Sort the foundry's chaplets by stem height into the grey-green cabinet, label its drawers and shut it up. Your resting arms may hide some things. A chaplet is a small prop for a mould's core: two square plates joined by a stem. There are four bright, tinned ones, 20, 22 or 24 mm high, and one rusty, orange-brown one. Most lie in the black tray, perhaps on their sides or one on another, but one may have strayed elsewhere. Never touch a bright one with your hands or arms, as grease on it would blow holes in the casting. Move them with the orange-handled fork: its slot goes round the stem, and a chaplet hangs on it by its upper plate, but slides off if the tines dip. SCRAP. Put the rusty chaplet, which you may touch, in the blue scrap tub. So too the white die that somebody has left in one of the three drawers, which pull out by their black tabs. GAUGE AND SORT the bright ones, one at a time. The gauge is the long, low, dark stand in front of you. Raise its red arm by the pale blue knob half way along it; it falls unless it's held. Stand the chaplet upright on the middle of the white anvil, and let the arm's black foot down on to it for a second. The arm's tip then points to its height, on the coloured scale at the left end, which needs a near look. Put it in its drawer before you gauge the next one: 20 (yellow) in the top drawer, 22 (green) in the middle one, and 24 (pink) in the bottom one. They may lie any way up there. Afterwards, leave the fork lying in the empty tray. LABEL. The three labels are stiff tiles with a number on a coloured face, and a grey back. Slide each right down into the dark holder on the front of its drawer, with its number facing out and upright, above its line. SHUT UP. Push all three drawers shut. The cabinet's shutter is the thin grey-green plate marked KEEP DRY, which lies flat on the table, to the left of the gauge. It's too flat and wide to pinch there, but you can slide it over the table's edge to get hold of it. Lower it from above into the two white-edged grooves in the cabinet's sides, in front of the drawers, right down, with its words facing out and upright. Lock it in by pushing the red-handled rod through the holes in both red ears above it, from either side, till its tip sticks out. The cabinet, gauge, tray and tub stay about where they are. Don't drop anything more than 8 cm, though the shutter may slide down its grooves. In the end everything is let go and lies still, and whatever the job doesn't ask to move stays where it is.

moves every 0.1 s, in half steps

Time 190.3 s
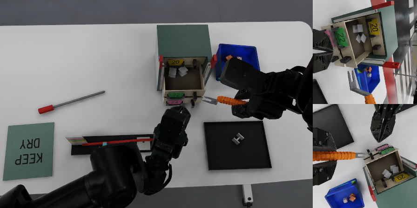C568 R558669319484594530533476592018e622592249 L528694327533550580593498463000e430655236

R519508492497472488490e509468489 L531496555501500506500
R527508491496468484490e509468489 L513496557500500504500
R529508490494466483490 L497496563
R527510491494466485490 L495496561
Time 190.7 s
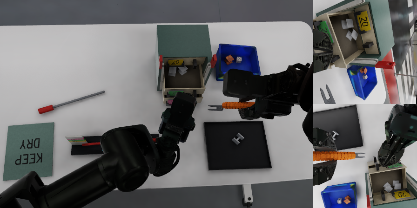C568 R561670318487596524511477597018e623587248 L531694336532551580593501462000e437654242

R527510493496468484490 L493496561
R530512494494468483490 L493496561
R525512493494468485490 L493496561
R526510495496468484490 L493496559
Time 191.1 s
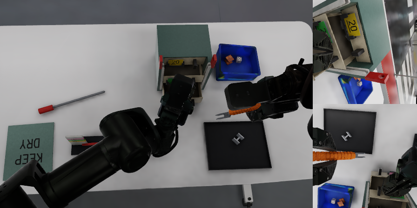C568 R567672316494598518481481596018e624585246 L531694349532551580592501462000e440650248

R518506496497482490490 L495496539
R518506496497482490490 L495496529e501482524
R522508495496470486490 L495496529e499480524
R528510495494466485490 L494496521
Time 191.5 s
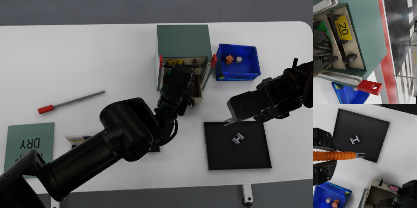C568 R570674315499599515461486591018e624584245 L530694354532551580593501462000e441647252

R528510495494468485490 L495496509
R526508497496472486490
R522508495497476488490e502508498
R518506496497480488490e502510498
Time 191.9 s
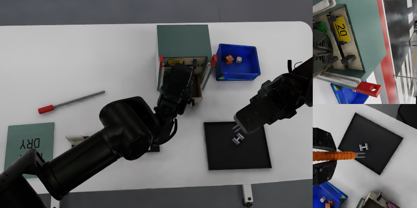C568 R574675314505599513443492582018e625584244 L530693355532550580593501462000e441647252

R516508496495480491490 Le491488511
R514508496495480493490 Le492488513
R518506498497480490490 L496500502
R512504499499486492490
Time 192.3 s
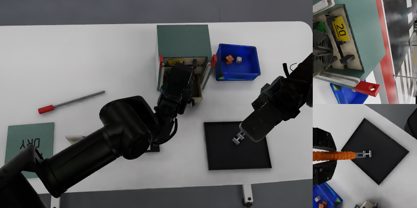C568 R577676314510599511431499572018e625584245 L530693355532550580593501462000e441645254

R506502499500494496490
hold
hold
hold
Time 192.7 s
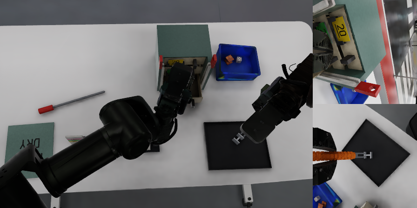C568 R578676313511599511430500571018e625584245 L530693355532550580593501462000e441645254

hold
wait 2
R498524500 L499502506
R498546500 L499502510
R500544496 L501500510
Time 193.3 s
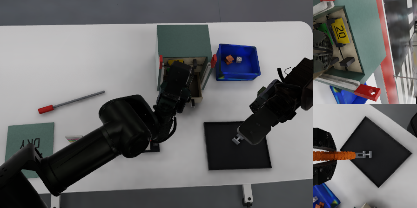C568 R577681314511599512429500571018e624585246 L529694356532551580593501463000e440645254

R502530496 L503498510
R507518505497502504490 L504490483
R513516510491502509490 L503480459
R514510514491502509490 L497476438e460506485
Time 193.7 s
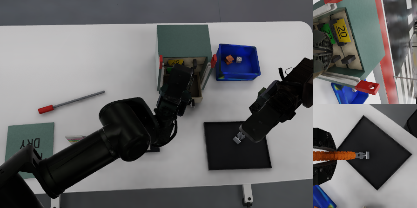C568 R578685314508599508430500571018e623586247 L529692353531550581593502463000e439645254

R512508513493502509490 L486474433502502500500e449506482
R507508509495502507490 L485478441
R509506507495502507490 L479492440504502502500
R505506505493500507490 L467502440506502501500
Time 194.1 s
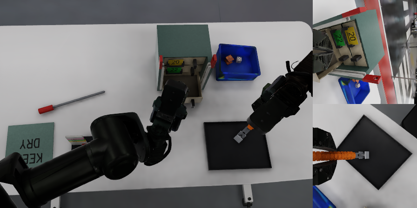C568 R581686316502600503430500571018e622587249 L524687341531548582593504463000e429647249

R507508509493500507490 L458512437506502501500
R505506507 L475508459
R507506505497502504490 L477508456502502502500
R505508505493500509490 L466502450506502501500
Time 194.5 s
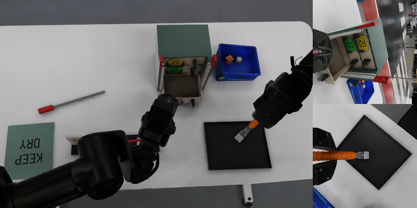C568 R582687317498600499430500571018e621587250 L516688332530545584593506463000e420648242

R507510509491500509490 L456510437506502501500
R507506507495502505490 L475508457
R505506507495502505490 L477508456502502502500
R505508505493500509490 L466502450506500501500
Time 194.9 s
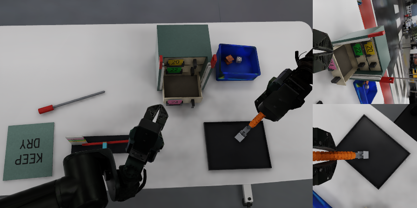C568 R583688319494600494430500571018e619588253 L510689324530542585593508463000e412647236

R511510509491500509490 L458512437504502503500e455498445
R507508505495502505490 L476510454e473502461
R507508505497502504490 L473508459502500500500
R504510503493500507490 L464502452506500501500
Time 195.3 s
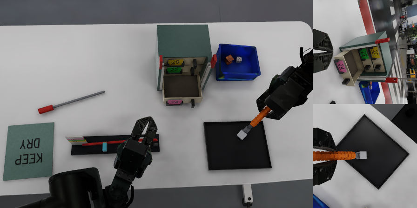C568 R584690320489599489430500571018e617590256 L501690314529539587592512464000e404646227

R507512507493502507490 L456512437504502503500
R505508505495502505490 L477508456
R504508503495500505490 L475510457502500500500
R505510505493500507490 L466504450506500499500
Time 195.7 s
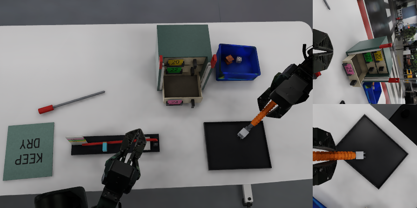C568 R585691321484598485430500571018e614592259 L494691305529536589592514464000e397643220

R507512505493500509490 L454516437502502504500
R504510503497502504490 L475510459
R508506497496514502490 L473512463
R509502491497526504490 L463510456500498498500
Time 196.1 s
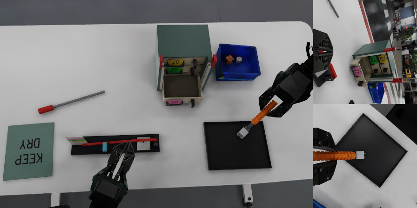C568 R586692322481597483432500574018e611595261 L488692298529535589592515464000e392639215

R511504489496522502490 L463518456
R509502489498520504490 L462528466492498497500
R507502487498526504490e528504468 L453536473487498493500
R510502487498524504490 L451538478485498496500
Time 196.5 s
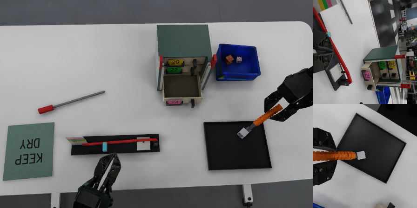C568 R589693319475596485449500586018e617595255 L477699291528540587593510465000e387633210

R504502485497522504490 L452542490481496494500
R504504485497526504490 L452548502477494491500e484480488
R505502487498522504490 L457538507481494492500e489484489
R506502485499526506490 L478516505492496497500
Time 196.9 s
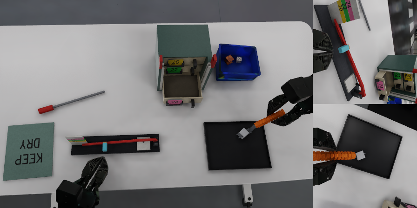C568 R590693317471595488462500592018e621594250 L469707290528550582595501467000e384629208

R508502481499534506490 L496502502
R509504477499536506490
R505504475499534506490
R503504475499534506490
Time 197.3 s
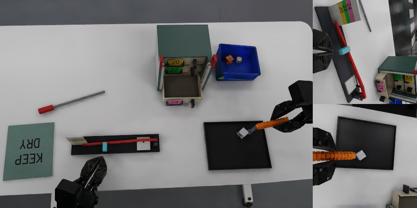C568 R592694313464593496489500599018e627594241 L468707290527550582595501468000e383629208

R503504473499536506490
R506512483500520520490 L504498500
R509520493500504532490 L504498498
R526528495500504530490
